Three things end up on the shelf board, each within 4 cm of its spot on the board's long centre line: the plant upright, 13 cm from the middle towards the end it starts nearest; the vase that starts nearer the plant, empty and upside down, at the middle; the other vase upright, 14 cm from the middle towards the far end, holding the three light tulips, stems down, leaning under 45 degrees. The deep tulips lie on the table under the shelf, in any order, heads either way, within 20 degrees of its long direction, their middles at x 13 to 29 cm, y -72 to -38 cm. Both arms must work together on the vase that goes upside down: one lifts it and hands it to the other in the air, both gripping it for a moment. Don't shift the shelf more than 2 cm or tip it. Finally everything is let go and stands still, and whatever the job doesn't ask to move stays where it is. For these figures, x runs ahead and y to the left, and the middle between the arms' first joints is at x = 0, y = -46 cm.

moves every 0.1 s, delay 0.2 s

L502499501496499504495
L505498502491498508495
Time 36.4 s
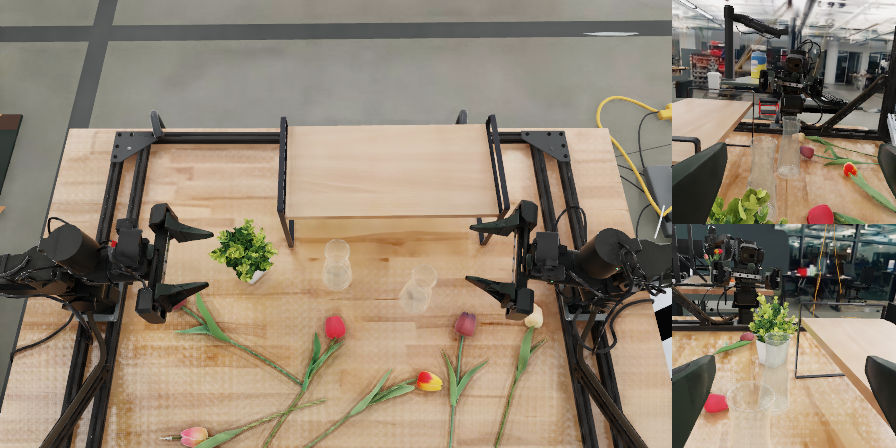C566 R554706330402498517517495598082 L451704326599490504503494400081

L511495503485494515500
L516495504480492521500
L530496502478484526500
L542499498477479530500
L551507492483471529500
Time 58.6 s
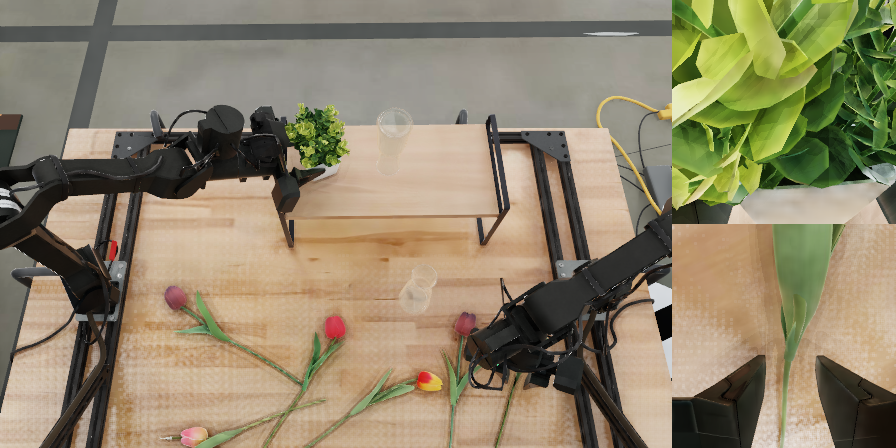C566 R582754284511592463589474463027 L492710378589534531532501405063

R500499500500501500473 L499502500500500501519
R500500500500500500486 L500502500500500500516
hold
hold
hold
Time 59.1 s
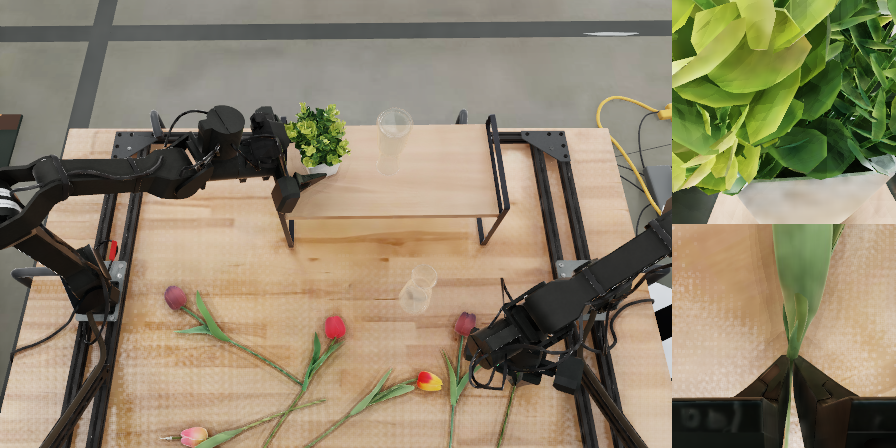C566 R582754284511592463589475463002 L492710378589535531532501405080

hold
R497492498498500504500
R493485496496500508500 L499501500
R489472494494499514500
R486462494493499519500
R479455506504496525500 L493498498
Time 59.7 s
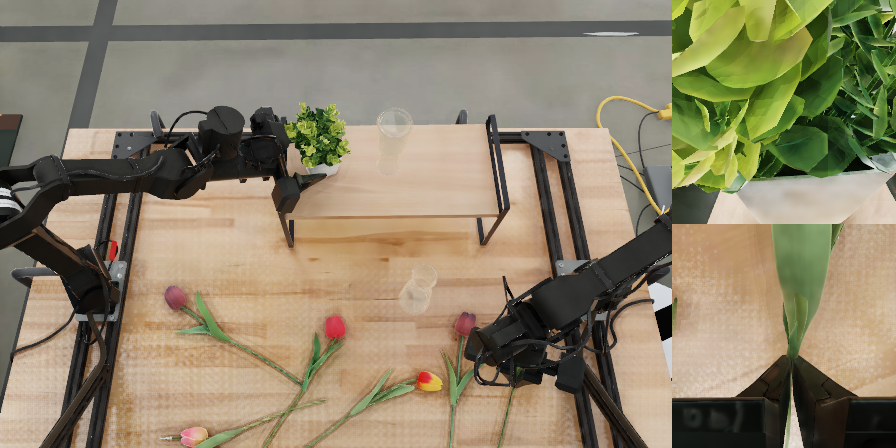C566 R580750283504591459591480464001 L492711378589535531532501405080

R474453517517494529500 L487496496
R473452528528493528500 L478495489500501502500
R476454533532495525500 L472494482500502504500
R478452533534494523500 L480496465501507511500
R478450532535491522500 L491497450502512517500
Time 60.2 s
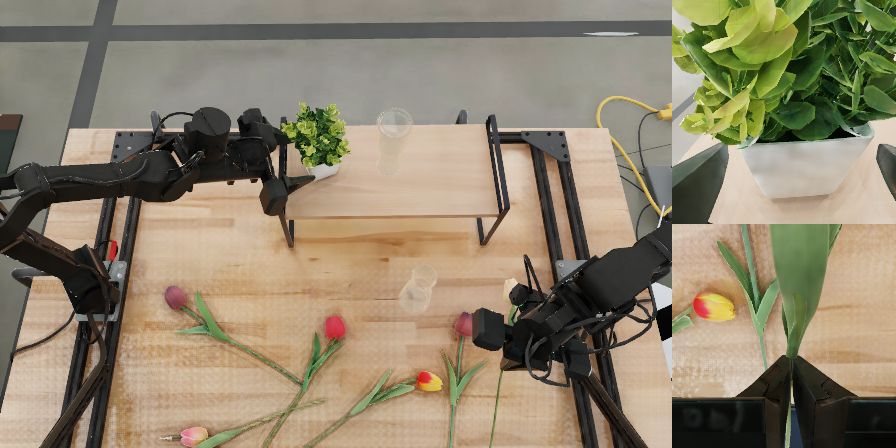C566 R569728289467592478593527475001 L485709375588536530532502405080

R477448529534487520500 L493496440504516521500
R477449527534485518500 L491495438506518523500
R478452524535484515500 L491496439510524526500
R477454523536483513500 L491498441513531528500
R477459522537483508500 L500505449513538526500
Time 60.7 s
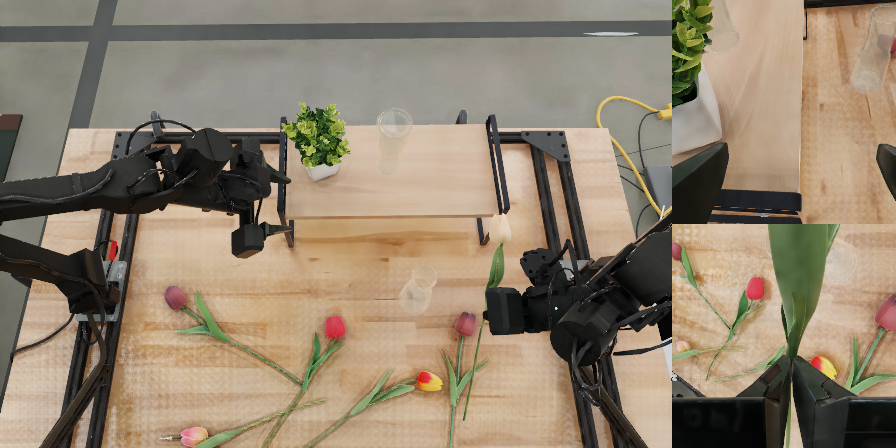C566 R557704304435574517576561521001 L480706349577562512504514401080

R477463522538484505500 L509510458512542524500
R480466523538487502500 L522521467508546520500
R482467523539488501500 L530528471503548517500
R487471522534492499500 L534537476497546512500
R490476520529495497500 L534541479494544509500
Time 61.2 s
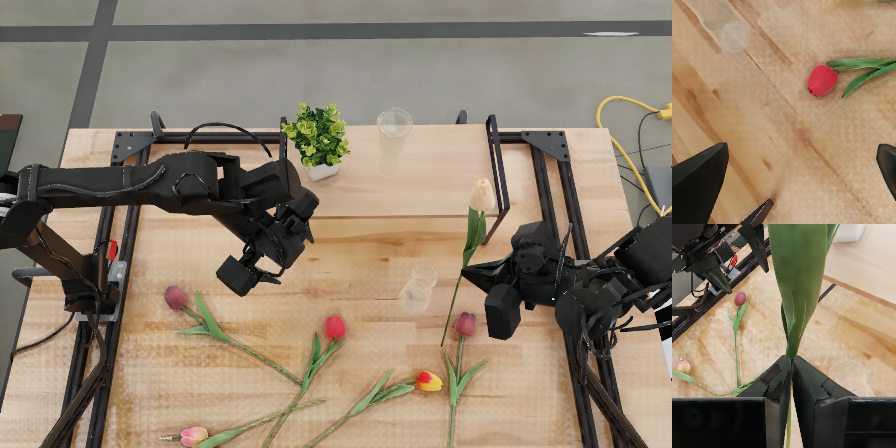C566 R546684315420548536556537574001 L486712327542589482433517428080

R494482515521498497500 L527538483492537505500
R497487511515499498500 L521533487491529503500
R499494505508499499500 L514525491492520501500
R500498502 L509519494494514500500
R500501500 L504509496497507500500
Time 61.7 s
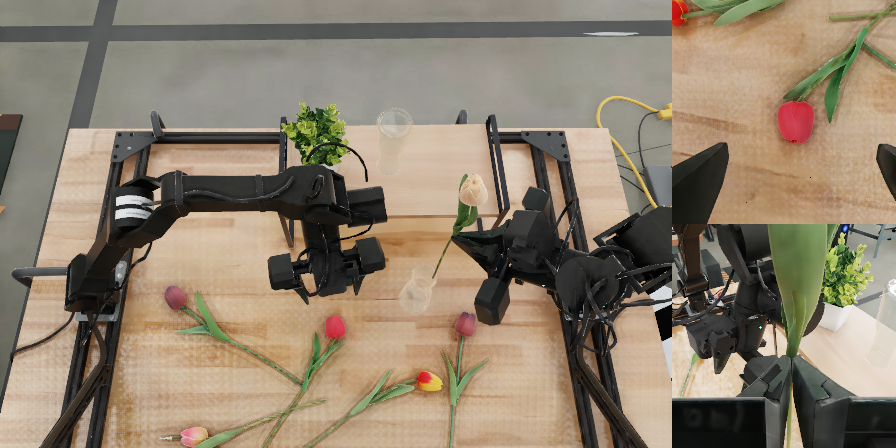C566 R542675323418534547551503586001 L499729318512589455402503479080

L501502498
L500499499
hold
hold
R495505502499500499500 L500507499499500499469
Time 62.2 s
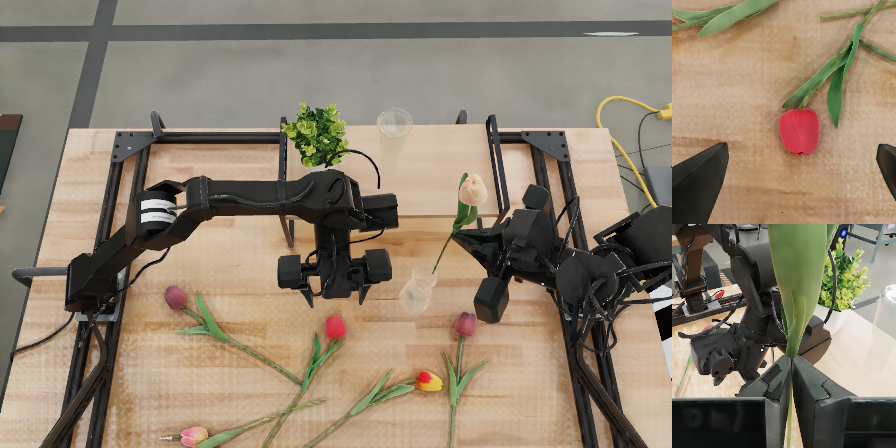C566 R542674324418533547550500586001 L501734317505586449400501491080

R490510505499500498500 L501514498499499499469
R491523504 L500526495499499500480
R494534502 L499534493
R498540501498500499500 L498536490
R499541501496500499500 L500535490500499499500
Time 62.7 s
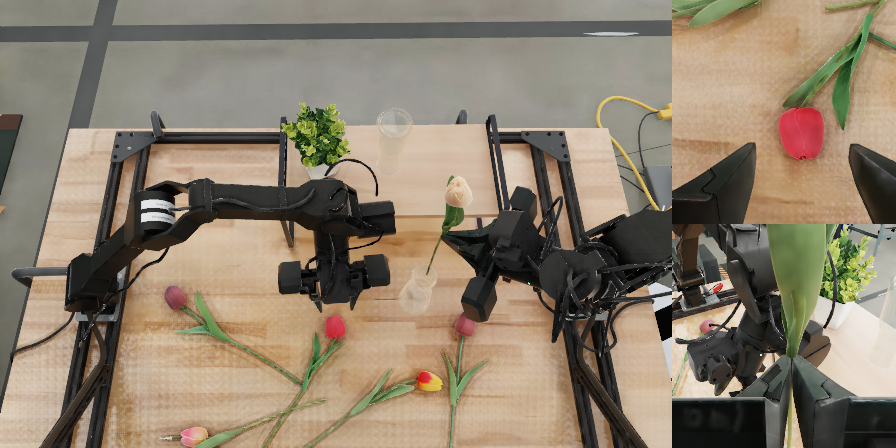C566 R539681325419535547550500586001 L501742316506585448400502490050

R500543503494500500500 L500527491
R500543504492499500500 L500521492
R500541505491499500500 L500510496
R500539506490499500500 L499503498
R500531504492500500500
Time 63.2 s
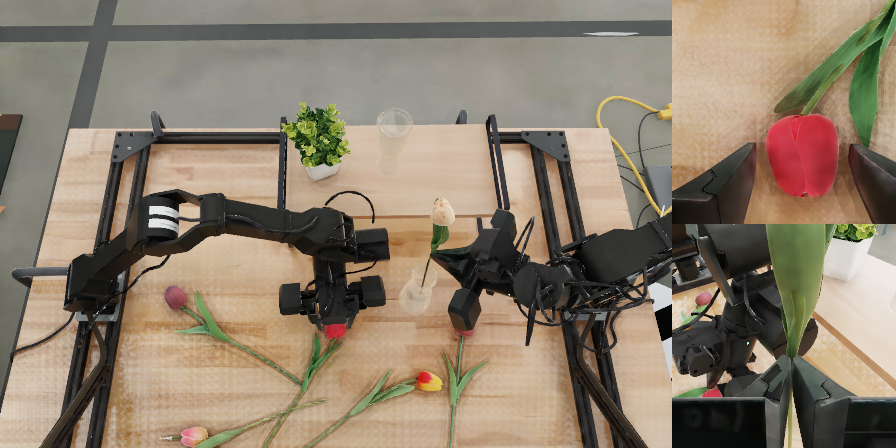C566 R539702327419540543550508586001 L501755311507585448401502490050

R500522503494500501500
R500511501
R500504501
hold
hold
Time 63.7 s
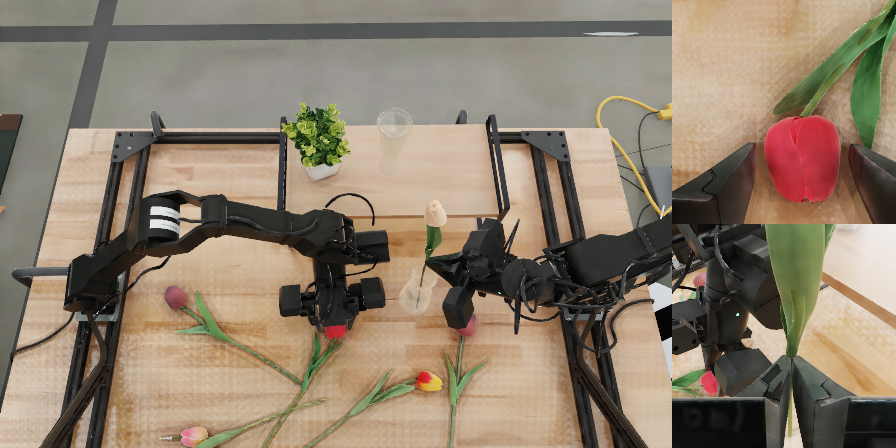C566 R539714328419544539550518585001 L501756311507585448401502490050

hold
R500500500500500499534 L501500500499500500472
R500500500500500500534 L500500500499500501472
R500500500500500500524 L500500501500500500483
R500500500500500500505 L500500500500500500494
L500500500500500500494
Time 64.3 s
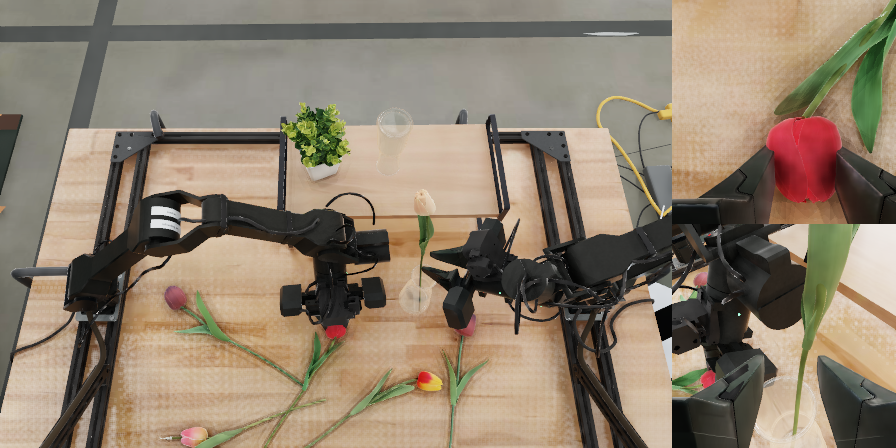C566 R539714328419544539550518585031 L501755311507585448401502489029

L501500500500500500494
L500500500500500500504
L500492500
L499484500
R507497495 L495470503500498500500
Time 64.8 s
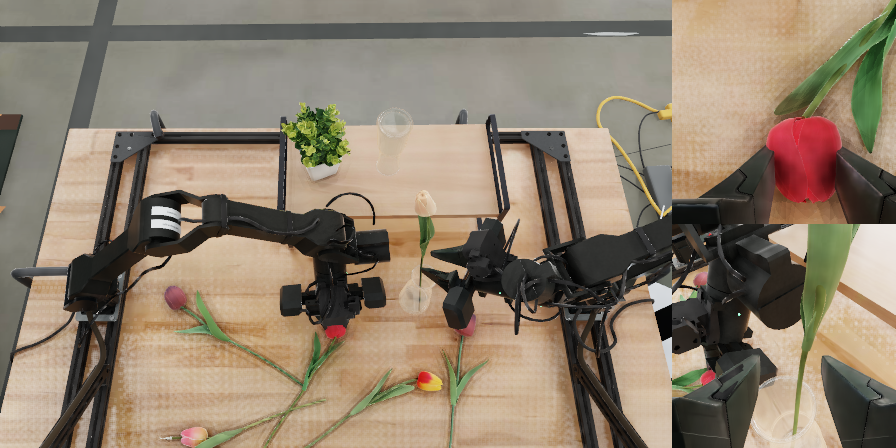C566 R539714328419544539550518585033 L501755311507585448401502489029

R513494491 L490462506500496500500
R525487487501498498500 L479455513500489500500
R534483486502495497500 L468453519500484500500
R540483488506485494500 L460454524500480501500
R542486492510476492500 L458455525500479500500
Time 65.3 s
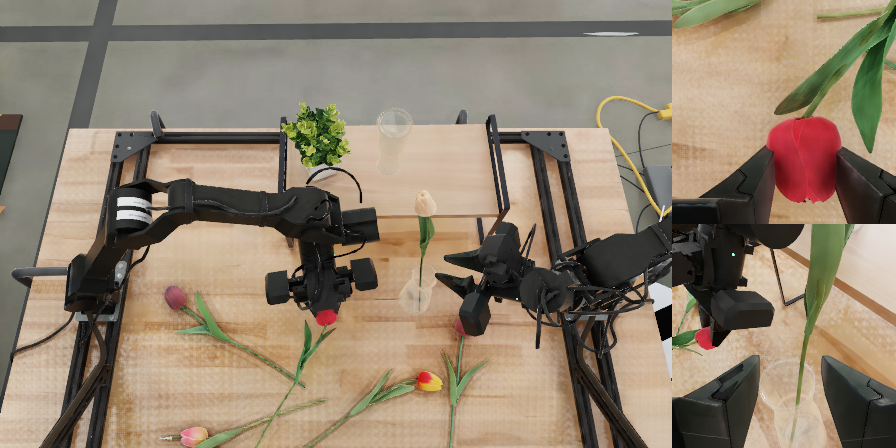C566 R544711325418544538549517586033 L497740313511585448401502483029

R534491495510476493500 L454464529499477501500
R524496496508481495500 L451471533499475501500
R512498498504491498500 L448491537500473501500
R504500499502497499500 L448506538500473500500
L451525538500475501500
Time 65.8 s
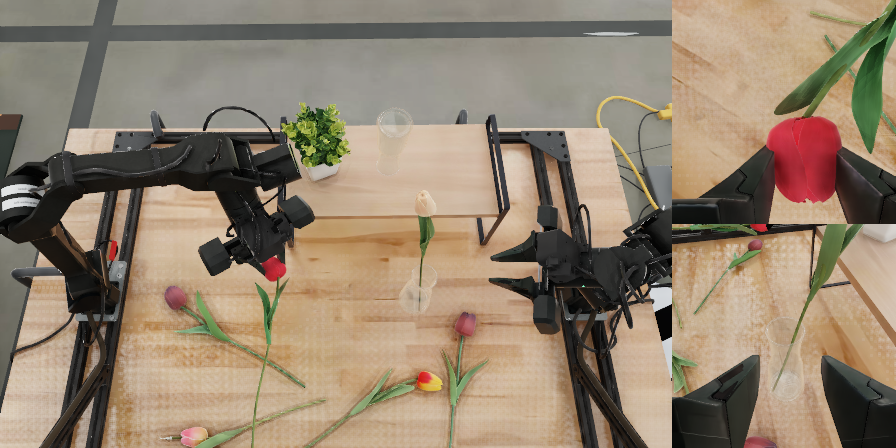C566 R562704321414548516519502598033 L472719329531585457418501443029

L455534537500477500500
L456537537500479500500
L456536539500479500500
L455530542500480500500
L454525544500481500500
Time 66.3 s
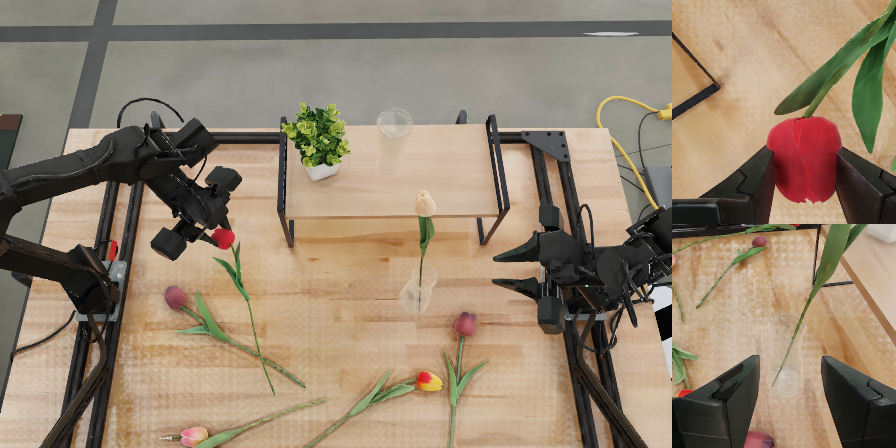C566 R563704321414548515517501598033 L447732348546585474449501414029

L453517547501482500500
L452512548501483501500
L452506549500484501500
L452502550500484500500
L454499552500480500500
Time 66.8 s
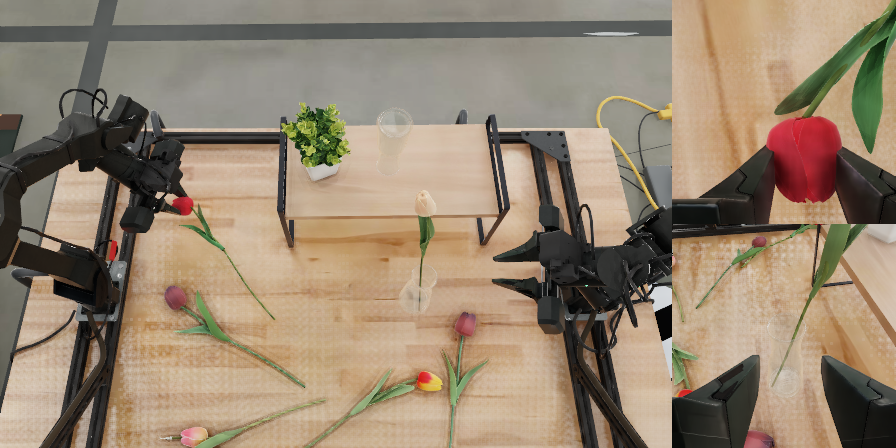C566 R563704321414548515518501598033 L426741368551585489476502403029

L456499554500477500500
L482499537500469499500
L505500520500463499500
L533500490500467499500
L546499468500474499500
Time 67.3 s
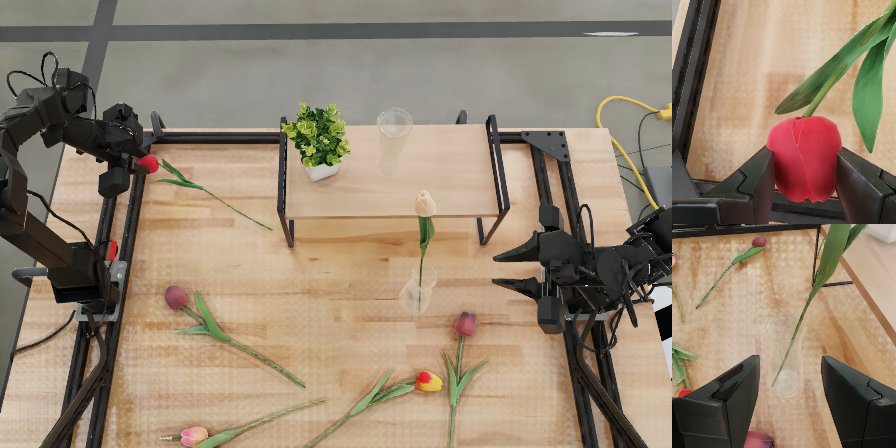C566 R563704321414548515518501598033 L406742391551585512521502402029

L551500456500482499500
L550500456500485498500
L550501459500487499500
L550503462499488499500
L551504470499490499500
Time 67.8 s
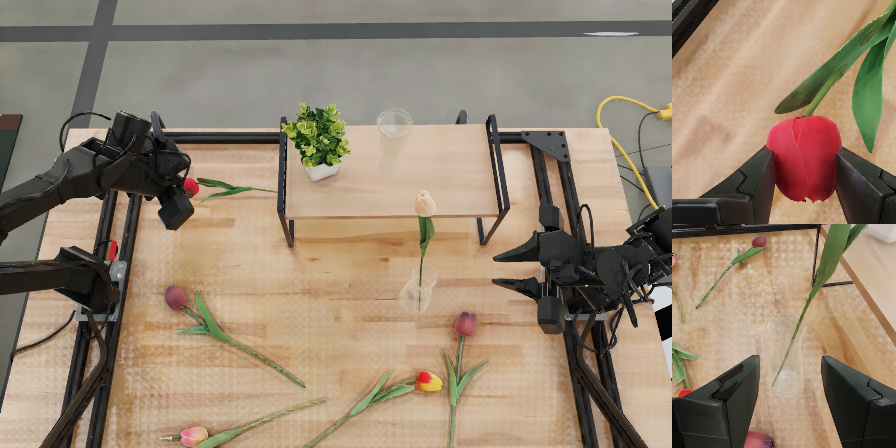C566 R563704321414548515518501598033 L429742375543585531556501417029

L551507477500492499500
L546511487500495499500
L542514492500496499500
L529518496
L519520497
